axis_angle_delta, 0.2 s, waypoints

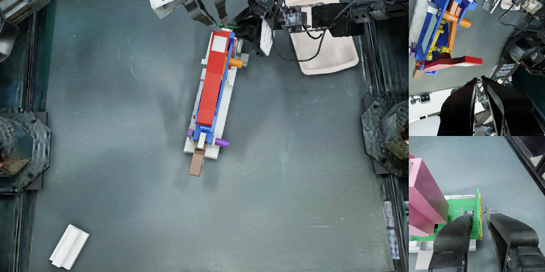R 270 -70 57, 21 85 -49, 97 -25 -1, 11. L 147 -32 289, -24 -44 -86, 32 -87 36, 0. Camera -199 8 874, 24 0 -97, -4 -100 -1

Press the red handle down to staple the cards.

right position: 0.0 0.0 0.0; gripper: 0.9
left position: -0.7 0.1 -2.1; rotation: 0.48 0.37 -0.79 0.9
